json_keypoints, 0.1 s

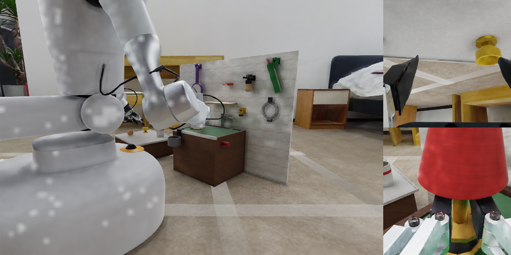R 515 83 298, 63 76 -17, 77 -64 0, 15. L 434 600 194, 64 8 -76, -13 99 0, 79. Camera -212 -768 448, 62 76 -18, 77 -63 0
{"right": {"points": [440.0, -8.2, 318.5, 501.7, 94.1, 297.8, 528.5, 72.1, 297.8]}, "left": {"points": [357.5, 590.6, 286.1, 428.0, 649.4, 194.4, 440.6, 551.5, 194.4]}}

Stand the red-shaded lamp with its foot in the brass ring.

{"right": {"points": [440.3, -2.1, 315.2, 508.5, 94.9, 294.5, 523.9, 82.1, 294.5]}, "left": {"points": [357.5, 590.7, 286.1, 428.0, 649.4, 194.3, 440.5, 551.5, 194.4]}}
